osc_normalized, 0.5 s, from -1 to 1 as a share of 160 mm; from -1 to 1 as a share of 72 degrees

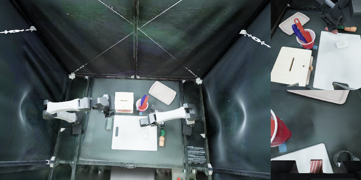R -6 -157 88, 42 -14 -90, -33 -95 -1, 21. L 43 136 244, 11 -72 -68, -99 -13 -2, 74. Camera -280 -17 1398, 38 0 -92, 1 -100 1

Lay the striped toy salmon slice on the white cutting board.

[-0.041, 0.024, -0.187, -0.002, -0.002, 0.044, 1.00, 0.000, 0.000, 0.000, 0.000, 0.000, 0.000, -0.99]
